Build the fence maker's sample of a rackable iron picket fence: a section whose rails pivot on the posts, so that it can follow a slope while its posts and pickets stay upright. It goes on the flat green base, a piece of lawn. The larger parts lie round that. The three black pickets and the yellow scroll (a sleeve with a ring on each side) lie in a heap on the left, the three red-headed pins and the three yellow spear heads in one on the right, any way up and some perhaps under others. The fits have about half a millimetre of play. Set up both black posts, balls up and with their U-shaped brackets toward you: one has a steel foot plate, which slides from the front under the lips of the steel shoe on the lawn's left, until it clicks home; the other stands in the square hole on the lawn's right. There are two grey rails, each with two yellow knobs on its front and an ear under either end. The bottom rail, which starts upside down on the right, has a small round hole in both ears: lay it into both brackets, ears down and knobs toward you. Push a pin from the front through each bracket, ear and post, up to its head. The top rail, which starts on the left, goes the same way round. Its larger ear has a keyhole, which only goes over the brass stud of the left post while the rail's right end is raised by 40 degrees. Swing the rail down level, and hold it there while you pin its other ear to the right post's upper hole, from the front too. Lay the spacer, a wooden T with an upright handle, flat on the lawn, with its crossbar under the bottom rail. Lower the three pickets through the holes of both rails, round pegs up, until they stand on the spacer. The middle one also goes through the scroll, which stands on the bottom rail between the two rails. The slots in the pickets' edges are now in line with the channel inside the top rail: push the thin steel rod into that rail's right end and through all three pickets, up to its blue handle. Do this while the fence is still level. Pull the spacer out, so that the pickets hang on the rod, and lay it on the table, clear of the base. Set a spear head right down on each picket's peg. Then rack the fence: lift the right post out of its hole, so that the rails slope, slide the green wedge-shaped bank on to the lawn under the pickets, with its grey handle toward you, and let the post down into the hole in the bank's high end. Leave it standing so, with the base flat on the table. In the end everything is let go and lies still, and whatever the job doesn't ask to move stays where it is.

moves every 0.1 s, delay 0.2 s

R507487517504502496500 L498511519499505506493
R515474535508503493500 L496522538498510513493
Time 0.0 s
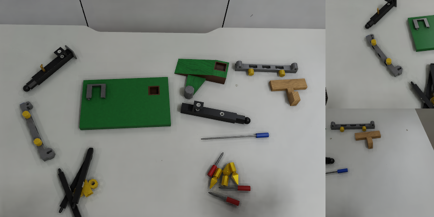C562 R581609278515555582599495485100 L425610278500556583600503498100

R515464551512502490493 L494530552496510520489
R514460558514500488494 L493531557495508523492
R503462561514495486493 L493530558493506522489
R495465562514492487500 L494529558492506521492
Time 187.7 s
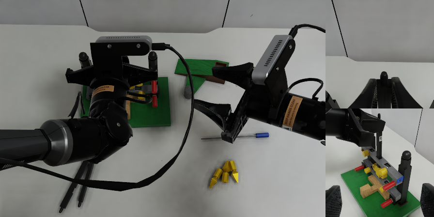C562 R520615324418530549551500586069 L478621348495533594600500505011

L500507500
L500507500
L500507500
L500507500
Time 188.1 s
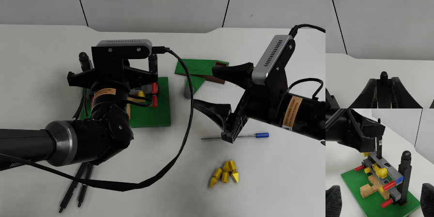C562 R520615324418530549551500586069 L478624348494533594600500506011

L499508500
L499507500
L500508500
L500508500
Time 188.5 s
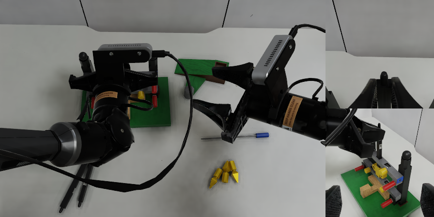C562 R520615324418530549551500586069 L478627348494533594600500506011

L499507500
L499507500
L500507501
L500507500
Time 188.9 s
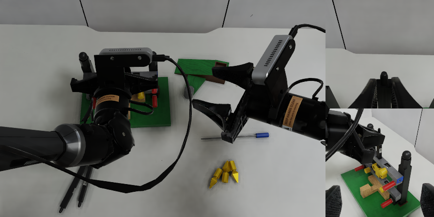C562 R520615324418530549551500586069 L478629348494533594600500506011

L500508500
L499508500
L499508500
L499508500
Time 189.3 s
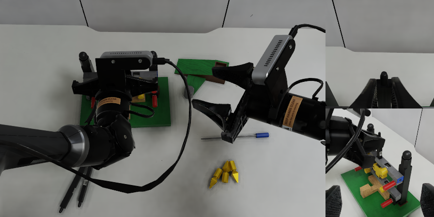C562 R520615324418530549551500586069 L478632348494533594600500506011

L499509500
L500508500
L500508500
L499507500
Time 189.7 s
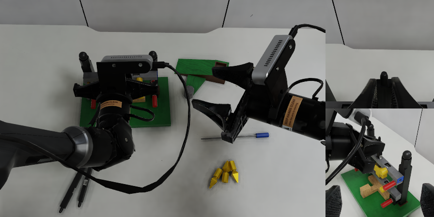C562 R520615324418530549551500586069 L478635348494533594600500506011

L499507500
L499504499
hold
hold
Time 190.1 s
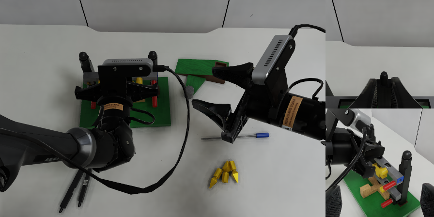C562 R520615324418530549551500586069 L478637348494533594600500506011

hold
hold
hold
L500501500500500500514
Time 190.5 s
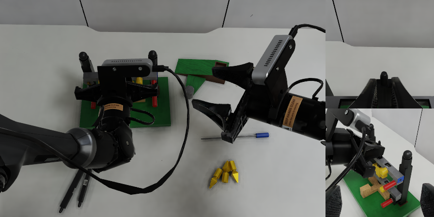C562 R520615324418530549551500586069 L478637348494532594600499506011

L500500500
L500499500500500500512
L501497500
L502493487
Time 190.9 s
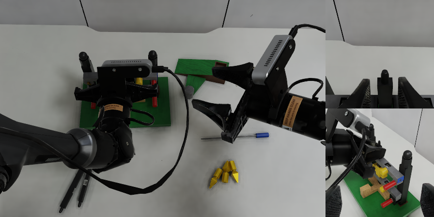C562 R520615324418530549551500586069 L478637348494533594600499506024

L503488474
L501488463497504497500
L497490460493508494500
L490500460485513490500
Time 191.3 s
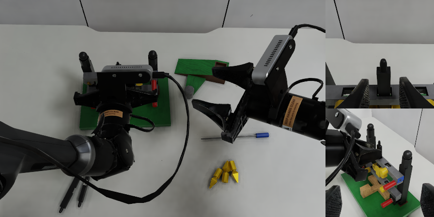C562 R520615324418530549551500586069 L478636343495533594600500505025

L487509459478518487500
L485515456472519486500
L481518453469518486500
L480519450468516489500
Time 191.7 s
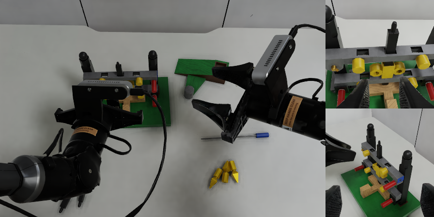C562 R520615324418530549551500586069 L473636330511549587599490493025

L479519448467514493500
L479519447466512500505
L477519447465511505505
L475518448464511512500
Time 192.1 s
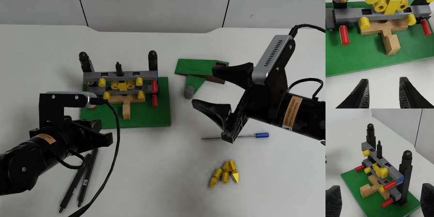C562 R520615324418530549551500586069 L465642315530573561595474484026

L475515452465512517500
L477510459467513520500
L478509464469514523500
L479514467471515525500
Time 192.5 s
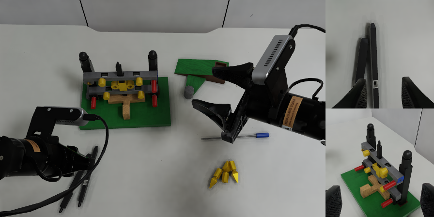C562 R520615324418530549551500586069 L457649298525594523596479481029

L481518470473516526500
L487519479482511518500
L494518488491506509500
L499510495497502503500
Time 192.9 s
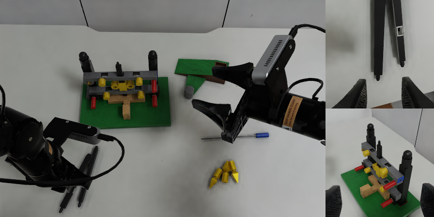C562 R520615324418530549551500586069 L450655288499599489595498469029

L501505498
hold
hold
L501499498
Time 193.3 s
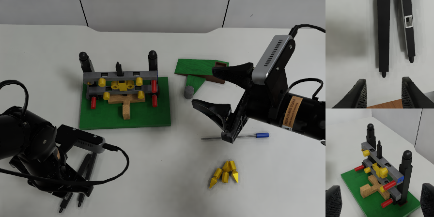C562 R520615324418530549551500586069 L449659286494599485594501467029

L501499498
L500499498
hold
hold
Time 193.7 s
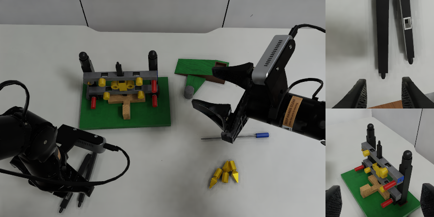C562 R520615324418530549551500586069 L449659286494599485594501466029

L499510497
L499519496
L499521496
L500519499
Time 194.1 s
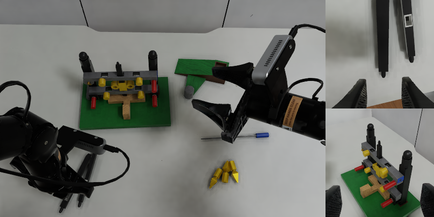C562 R520615324418530549551500586069 L449660285493598484594501466029

L501516500
L501514499
L501511500
L502510500
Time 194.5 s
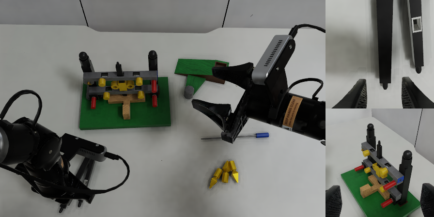C562 R520615324418530549551500586069 L448666284492598484594502466029

L502510500
L502510499
L501510499
L501508499
